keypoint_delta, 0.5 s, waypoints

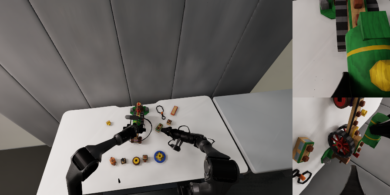R 95 814 413, -75 47 47, -57 -82 -8, 45. L -92 860 471, 5 79 61, 100 1 -9, 54. Camera 1007, -2 76 65, 100 3 0

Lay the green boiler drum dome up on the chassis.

R500500500501502500496495499 L500506499461499504542500498
